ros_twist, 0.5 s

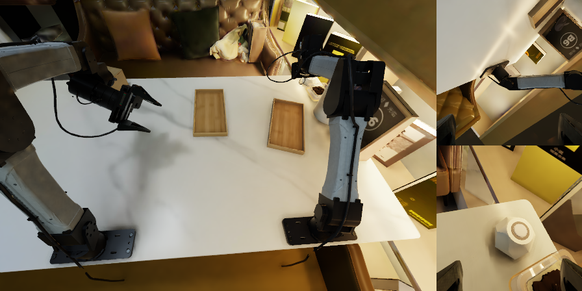R 642 -471 98, 67 -52 -54, -38 -86 35, 73. L 291 155 189, -20 -86 -46, 58 -49 66, 79. Camera -77 -2 559, 57 -6 -82, -7 -100 2

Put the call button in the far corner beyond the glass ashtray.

right_twist: {linear: {x: -0.009, y: 0.012, z: 0.006}, angular: {x: 0.00, y: 0.00, z: 0.01}}
right_gripper: {position: 0.075}
left_twist: {linear: {x: 0.000, y: 0.000, z: 0.000}, angular: {x: 0.00, y: 0.00, z: 0.00}}
left_gripper: {position: 0.079}
